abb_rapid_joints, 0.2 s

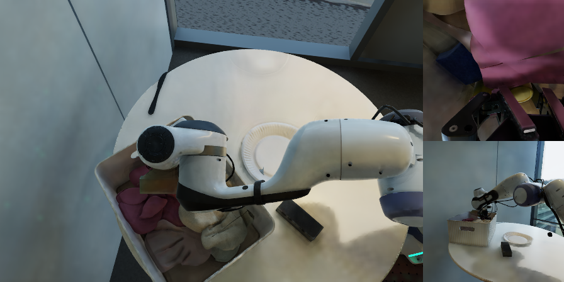R joints 3 43 -8 -65 -17 112 89, 776 -113 52, 8 -36 -93, 100 7 5, 38. Camera 629 255 865, 4 -46 -88, -100 -8 0
MoveAbsJ [3.3,42.7,-8.5,-64.8,-17.1,112.3,89.4], vmax, fine, tool0;
g_MoveTo 37.7;

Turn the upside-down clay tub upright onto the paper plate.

MoveAbsJ [3.2,41.0,-8.5,-63.7,-16.7,109.8,87.8], vmax, fine, tool0;
g_MoveTo 0.4;
